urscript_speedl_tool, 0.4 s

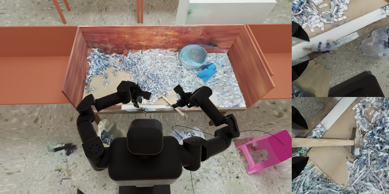R 252 1182 626, -28 91 32, 74 -1 67, 52. L -43 1182 617, 16 98 -8, -42 -1 -91, 35. Camera 1251, 1 87 50, 100 -1 0

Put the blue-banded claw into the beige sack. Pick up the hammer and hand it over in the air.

speedl(in_tool([0.003, -0.002, 0.034, 0.00, 0.00, 0.00]), a=5) # right
rq_move(119) # right
speedl(in_tool([-0.002, -0.006, 0.030, 0.01, 0.02, -0.04]), a=5) # left
rq_move(163) # left
